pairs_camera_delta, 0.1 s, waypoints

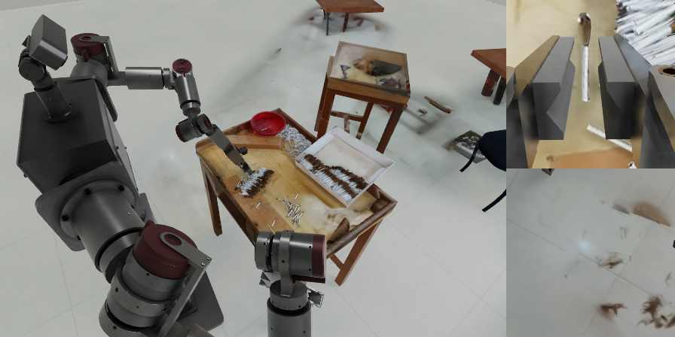R 110 336 738, 26 57 78, 89 17 -42, 82. L -19 6 1220, 42 46 79, 45 64 -61, 13. Camera 917, 0 -69 -73

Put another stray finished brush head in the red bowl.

R: position x=+0 y=+0 z=+0 | L: position x=+0 y=+1 z=+3 rotation rx=-0.2 ry=+0.4 rz=+0.2 grip=+1
